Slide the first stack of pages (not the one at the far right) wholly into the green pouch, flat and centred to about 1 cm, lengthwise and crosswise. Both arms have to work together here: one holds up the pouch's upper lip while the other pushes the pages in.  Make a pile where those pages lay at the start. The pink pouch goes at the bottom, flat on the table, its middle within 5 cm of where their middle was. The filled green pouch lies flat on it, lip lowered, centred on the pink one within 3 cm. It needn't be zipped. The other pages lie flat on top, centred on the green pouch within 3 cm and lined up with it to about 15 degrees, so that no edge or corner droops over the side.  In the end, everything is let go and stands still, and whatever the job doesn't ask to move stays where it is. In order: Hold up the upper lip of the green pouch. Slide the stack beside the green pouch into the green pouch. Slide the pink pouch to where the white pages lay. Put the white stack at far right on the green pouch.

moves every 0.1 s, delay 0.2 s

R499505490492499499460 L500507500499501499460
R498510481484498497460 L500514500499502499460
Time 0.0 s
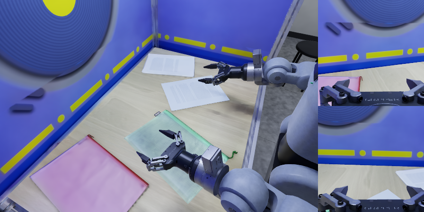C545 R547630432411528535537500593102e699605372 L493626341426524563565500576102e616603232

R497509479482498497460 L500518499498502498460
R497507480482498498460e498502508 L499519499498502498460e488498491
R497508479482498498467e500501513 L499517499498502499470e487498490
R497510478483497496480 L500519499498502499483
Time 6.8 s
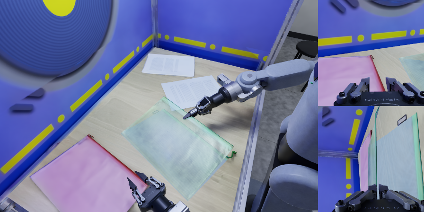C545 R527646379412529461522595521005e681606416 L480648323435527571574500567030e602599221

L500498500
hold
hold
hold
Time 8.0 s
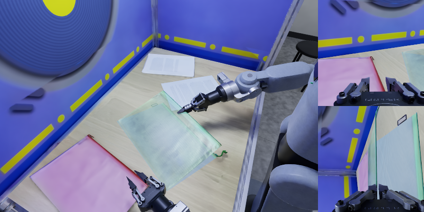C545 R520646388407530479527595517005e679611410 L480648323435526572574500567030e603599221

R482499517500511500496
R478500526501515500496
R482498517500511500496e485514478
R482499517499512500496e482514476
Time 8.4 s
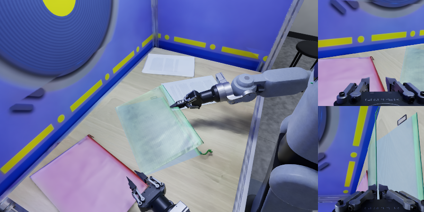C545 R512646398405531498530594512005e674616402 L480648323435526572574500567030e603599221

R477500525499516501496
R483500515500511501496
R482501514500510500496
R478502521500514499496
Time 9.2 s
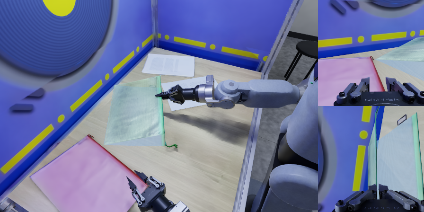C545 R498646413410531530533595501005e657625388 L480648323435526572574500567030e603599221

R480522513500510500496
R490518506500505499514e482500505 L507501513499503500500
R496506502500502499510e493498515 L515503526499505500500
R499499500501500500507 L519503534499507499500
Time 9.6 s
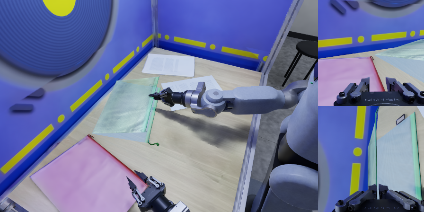C545 R490654420417531545532595494006e645626387 L481648324436527572575501566030e602599222

R499500498 L512502522499504499500
R499501499499494500500 L511501522499504500500
R499501499497490500500e510494528 L515503528498506499500
R501498505497490501500e511492533 L519502534498507499500
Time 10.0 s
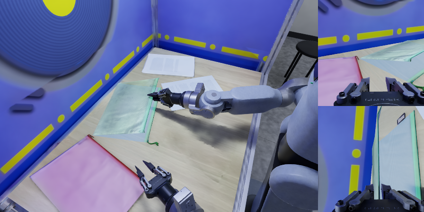C545 R489654418415532542533594495014e645625392 L487649334442528576580501561030e600601223

R499495503499493501500 L511500522499504500500
R499498501499493501500 L512502522499504499500
R498499499497490501500 L515504527498506499500
R500499505497490501500 L519502534499507499500
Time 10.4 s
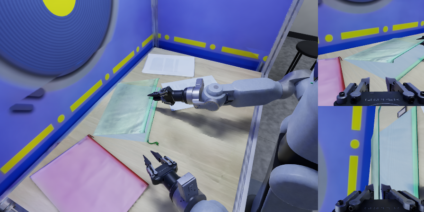C545 R490654419411532531532594495014e648623400 L493650344447531579584501555030e598603224

R500497506499494501500 L512501522499504500500
R500498504499493500500e503494517 L512501522499504500500
R499500500497490500500 L515503528498506499500
R500499505497490501500 L518502534499507499500
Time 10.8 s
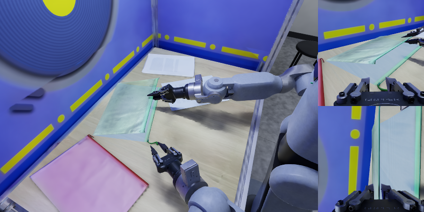C545 R489654418407533516532595495014e650621407 L499652355454533582588502548030e594606227

R500500505498494500500 L511501522499504500500
R500500505499494500500 L512503521499504499500
R499500501497490501500 L516504527498506499500
R500500505497490501500 L519504533498507499500
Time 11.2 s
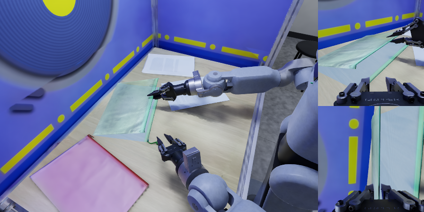C545 R489654418405532503532595495014e651618413 L505652365461535585591502541030e590609230

R500500507499494500500 L512503521499504499500
R500500505498494500500 L512503521499504499500
R500500502497491500500 L516506527498506499500
R500501506497490500500 L519504533498507499500
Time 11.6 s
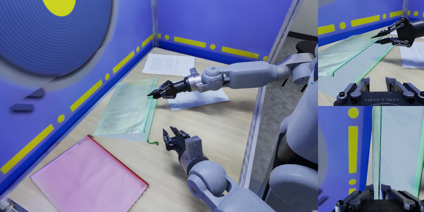C545 R489654417406531489532595495014e650616418 L511654375468538587594502534030e586612235

R500500506498494500500 L511504521498504499500
R500501505498494500500 L510503522499505499500
R500500500497490501500 L512507528498507499500
R500501505497489501500 L514506534498507499500
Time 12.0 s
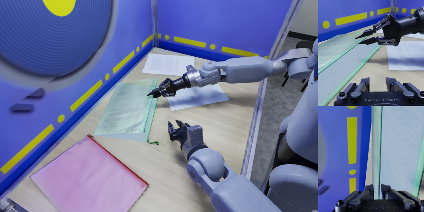C545 R490653418407530478532594495014e648614422 L517654384474540588596501528030e583615240

R500502505498494500500 L509505522498504499500
R499503505500499498486e496489516 L504507523
R500501500500500498486e499489516 L500512529497500500500
R500500500501499499494 L501511533496499499500
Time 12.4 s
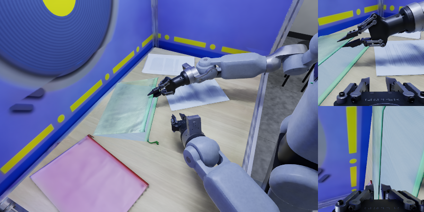C545 R490653418410529466532595495010e644612426 L521656395481542589598500520030e578619248

L500508522
L498507518
R499500501500501499500e499491511 L494510516498499500500e487502514
Re499489513 L494508516498498500500e485502514
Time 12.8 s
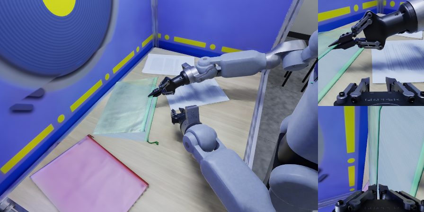C545 R490654418411530466533594495005e644609430 L521660406481545587598500521030e575622259

L496507513
R500500500500500499496 L498507511498500500500
L498505509
L498504507499499500500
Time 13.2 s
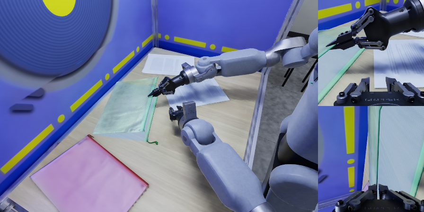C545 R490654418411531466534594495005e643607432 L519662411480546586597500523030e572623263

Re498491511 L498504507e487498503
Re498490511 L498504507e483497503
L496504506498500501500
L499504504
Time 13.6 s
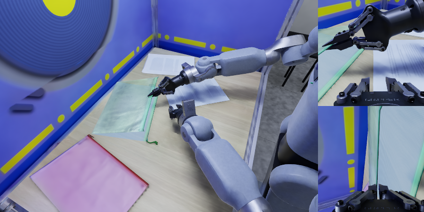C545 R489654418411531466535594495005e643606434 L518663414479547586597500524030e569623266

L500501503
Le494499499
Le494499499
hold
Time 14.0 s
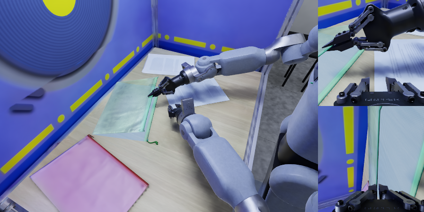C545 R490654418411531466535594495005e643605435 L518664416479548585597500524030e567623267

hold
hold
hold
hold
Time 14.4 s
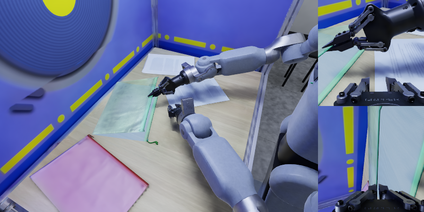C545 R490654418411531466535594495005e643605435 L518664416479548585597501524030e566623266

hold
L500510500
L500518500
L500516499
L501509500
L502506501e491498498
L502505501500500499470e489497498
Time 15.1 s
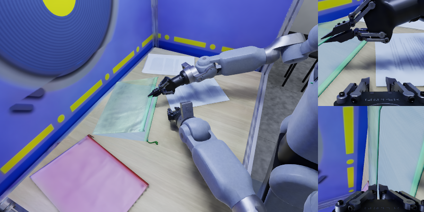C545 R490654418411531466535594495005e643604435 L517669416478548585597501524030e565623267

L501505499499501500470
L499505498499500500481
L500504498499500500491
L500498499501500500491
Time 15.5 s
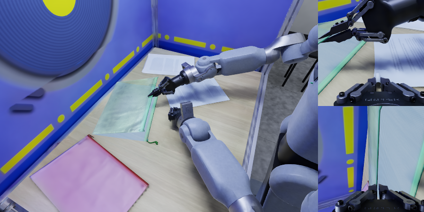C545 R490654418411531466535594495005e643604435 L518669416479548585597500524009e563622266

L500492499502500501491
L500487499503500501491e495497493
L500483501504500501491e494497493
L500488502503500501491
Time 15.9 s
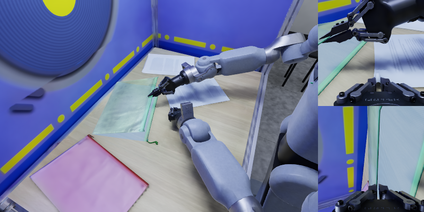C545 R490654418411531466535594495005e643604435 L518667416479546586597500524009e562622265

L501493503
L501496501
L502497501
L502497501
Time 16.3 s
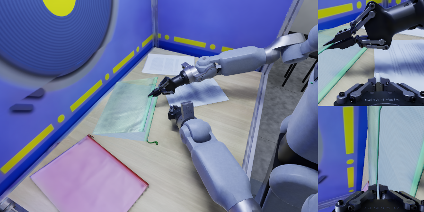C545 R490654418411531466535594495005e643604435 L517665416478544587597501524009e561621264

hold
hold
hold
hold
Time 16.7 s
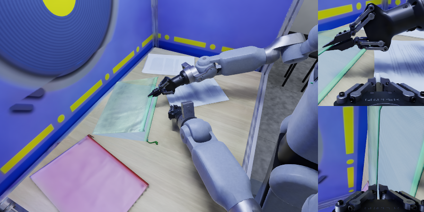C545 R490654418411531466535594495005e643604435 L517664416478544587597501524009e562621264

hold
L501499486501499500491
L503499471503498501491
L502501463503498501491
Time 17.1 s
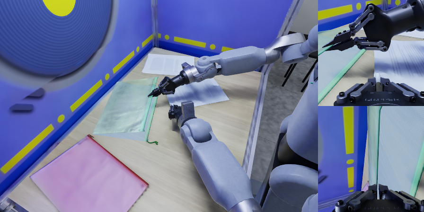C545 R490654418411531466535594495005e643604435 L518664415478543588597500524009e562621262

L503499465503498501491
Re498494507 L502497465504498502491
Re498493508 L503498465504498501491
R502501498500504499496 L502499465503498501491
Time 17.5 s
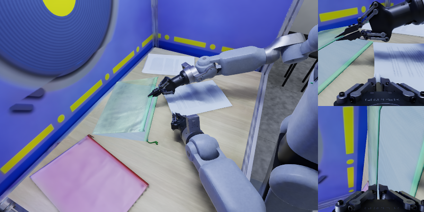C545 R490654418411531466535594495005e643604435 L519664402475538589596501527009e567618249

R502500497499509499496 L502498465503498501491
R505501493499510499496 L502499465503498501491
R505500494499510499496 L502499465503498502491
R505499493499510499496 L502499464503498502491
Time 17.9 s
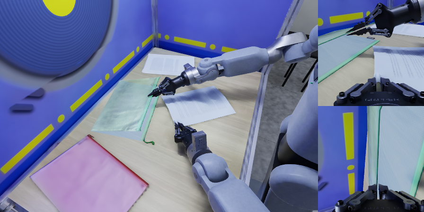C545 R490654419409532474535593492005e645604435 L521663387472533590596500529009e571612236

R504499493499510499496 L502500465503498501491
R503500491499510499496 L500500465503497501491e513483478
R503500492499511499496 L498499464504497501491e512483479
R504500491498510499496 L498500465503498501491
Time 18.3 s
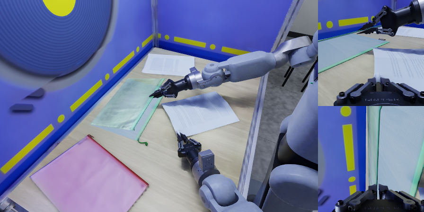C545 R491654418406534491535593485005e650608431 L522663371468527591594500533009e576604224

R504500491498511499496 L491503465501492501491
R504500492499513499496e503515477 L486502465500486501491
R503500490499509500496e502512481 L492501477500490500491
R504501490498510500496 L488498480501489500491
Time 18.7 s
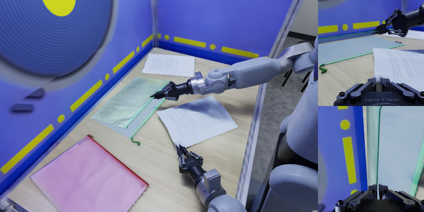C545 R493654417407535508533592479005e652612424 L519663356457524587590501544009e581598218

R504501495499513499496 L480498475501485501491
R502501489499508499496 L488500481501489501491
R501501490 L485500488500490501491
R501501496 L479500490500489500491
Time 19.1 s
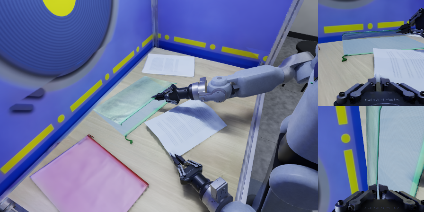C545 R494653415409536521530592473005e651616417 L514663348444523579582500558009e588597217

R501502496e501502495 L483500493500491500491
R501502496e501502495 L486500500500493500491e511510511
R500502497 L488500505499495500491e508511512
R500501498 L488499506499496500491
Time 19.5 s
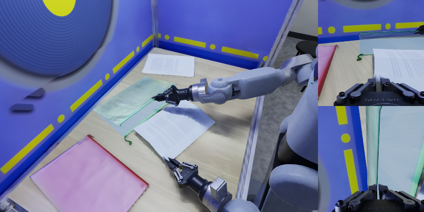C545 R494653415409536522530592473005e651617416 L508663346435523572574500567009e592599219

L490499505
L491498505500498501491
L492500504500497500491
L493502505
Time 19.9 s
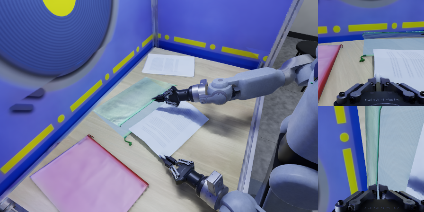C545 R494654414409536521530591473004e651617415 L504663348431524568570500571009e594603223

L494501505500498500491
L496501502
Re501502495 L499501502
Re501502495
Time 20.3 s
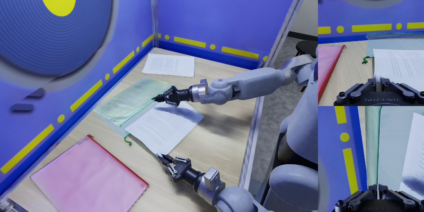C545 R494654414409536521530591473004e651617415 L502663349429524566568500573009e595605225

hold
hold
hold
hold
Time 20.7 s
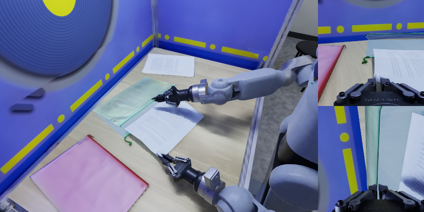C545 R494654414409536521530591473004e652618414 L502663349429524566568500573009e594605226

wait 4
L490502509497500498491
L480504518495500495491
L474498523496500495491
L475498523496500495491
L475500523497500496491
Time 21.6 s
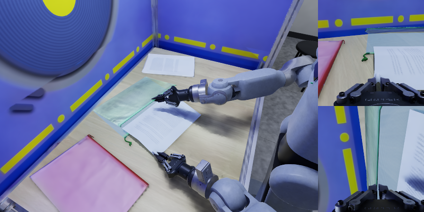C545 R494654414409536521530591473004e652618414 L497666354430531564568501573009e591608230

L476500524498500497491
L477504522497500496491
L477503522497500496491
L475501522498500498491
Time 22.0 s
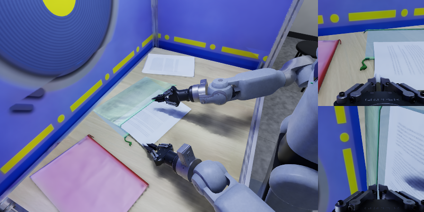C545 R494654414409536521530591473004e652618414 L486667364432540562568501574009e582615240

L476502522498500498491
L477504521498500497491
L479503520
L486502513
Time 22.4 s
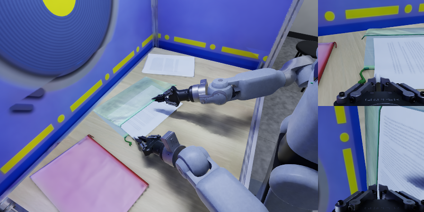C545 R494654414409536521530591473004e652618414 L477667372433544561568501574009e575619249

L490504509
L490504510
L490502510
L495502505
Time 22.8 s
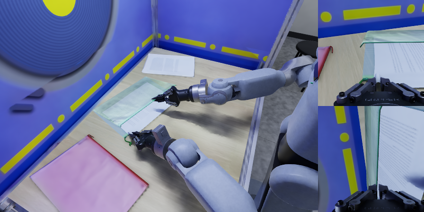C545 R494654414409536521530591473004e652618414 L471668378434544560568501574009e570621256

L496503504
L496502505
L495501506
L495502505
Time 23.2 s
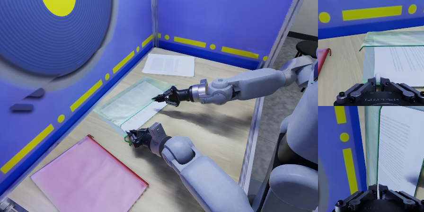C545 R494654414409536521530591473004e652618414 L467668380434544560568500574009e568621259

L495501505
L495502505
L498502504e491498501
L500502501e493498498
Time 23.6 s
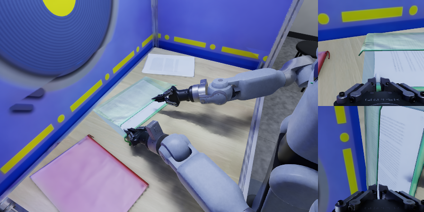C545 R494654414409536521530591473004e652618414 L465668382434544560568500574009e566622261

hold
hold
hold
hold
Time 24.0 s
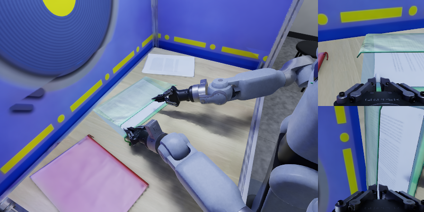C545 R494654414409536521530591473004e652618414 L465668383434544561568500574009e564621261

hold
L500500499499500499514
L501498498499500499513
L510490490500500500511
L520482484
L513485489
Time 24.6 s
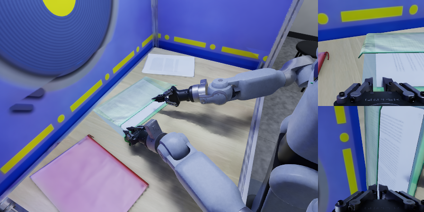C545 R494654414409536521530591473004e652618414 L467667381434545560568501573021e565621259

R500492501 L513481490502502501500
R499484502499500499496 L518480483502503502500
R498478504 L523480479502503503500
R498483505e500501498 L515484489503502502500
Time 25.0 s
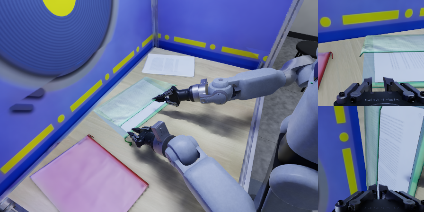C545 R495652414410538521532591472004e652618414 L474662374435545562569501572021e569619251

R506487515500500500496e508499500 L507492489502501500540
R513488525498501499496 L503496484501500498540
R512487527 L502499485500500498540
R512491527 L502498487501500499536
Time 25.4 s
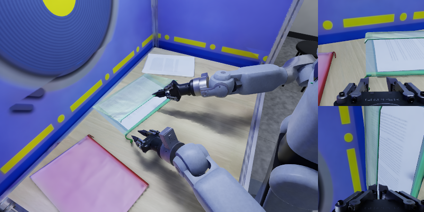C545 R497647419410539521532590471004e654616416 L478659368437544564571499571052e572616242

R516497528 L503499486501500499524
R518496536 L503500483501500498512
R518496535 L502498485
R518497535 L501498485500500499500
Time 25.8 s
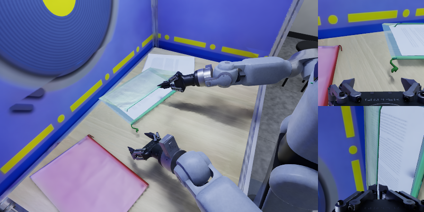C545 R502645429410539521532590470004e660613420 L479660363438545564571497571086e574613238

R518499535e518491505 L503499486
R513500525e511495501 L502498491501500499500
R514501525 L502499491
R516500528 L502498488501500499500
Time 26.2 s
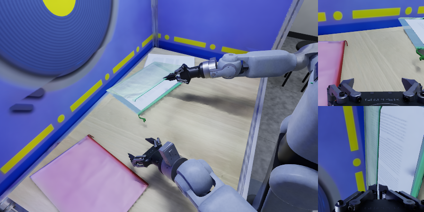C545 R509644442410538521532590471004e667608424 L481661357439546564571495571087e576610232

R519499538 L502499484
R513499527 L501497490501500499500
R513500526 L501498491
R515500528 L502498488501500499500
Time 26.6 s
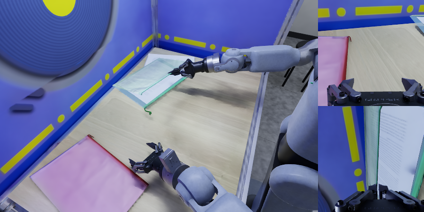C545 R515644453410539521532590471004e672604426 L482662352440547564571494571087e577607228

R519500537e511492503 L503500485500500498500
R513500526e507496500 L501498490
R513500526 L502498491
R515500529 L503499488501500499500
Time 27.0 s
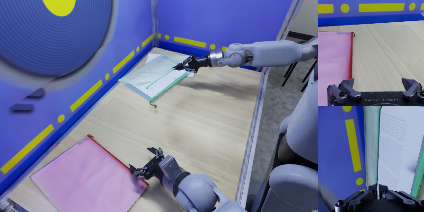C545 R520644463410538521532590471004e676601428 L482662347441548564570492571087e578604225

R518499537 L503500486501500498500
R514500526 L501498491
R511500521e503500498 L501497493
R510499518e502502496 L501497493501500499500
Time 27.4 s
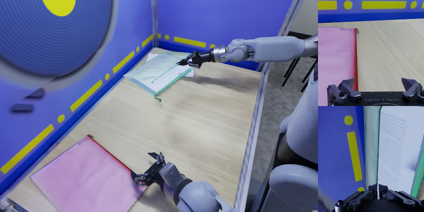C545 R525644472410539521532590471004e678598430 L484663342442549565570490571087e579602222

R510499520 L501498493
R508500516 L500498495
R506500513 L501498496
R505499511 L500497496
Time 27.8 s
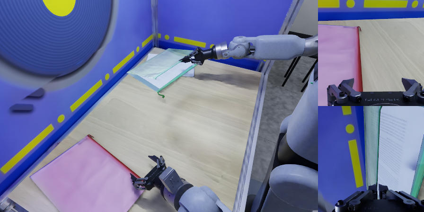C545 R529644479410539521532590471004e679598429 L484664339442550565570489571087e580600220

R504498509e499504496 L500498497
R504498509e499505495 L500497498501500499500
R504499509 L500498498
R504499509 L500498497
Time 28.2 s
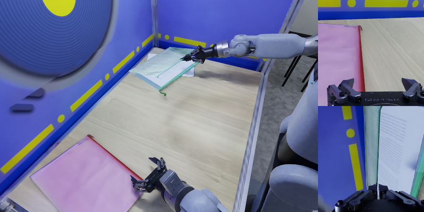C545 R531644482410539521532590471004e680597429 L485664338443550565570489571087e581599219

R503499506 L500498499
R502498504 L499497500
R501499502 L499496501
R500499502e499503498 L499497501
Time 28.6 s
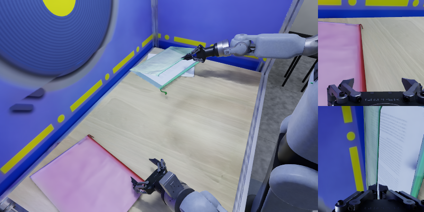C545 R532644484410539521532590471004e680598429 L485664337443550565570488571087e581598218

R500499502 L499497501
R500499501 L500498500
L500498500
hold
